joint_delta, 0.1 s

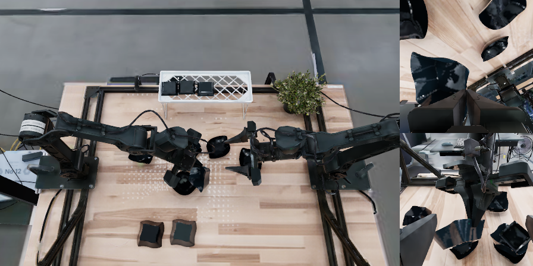R joints 3 61 33 16 3 1, -10 -77 238, 0 97 -26, 100 0 0, 79. L joints 1 92 60 -11 5 37, -12 13 155, -9 -73 -68, 81 -45 38, 1. Camera -303 10 1049, 41 0 -91, 0 -100 0

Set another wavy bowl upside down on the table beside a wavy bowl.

R500500500500500500501 L484463458594463664499
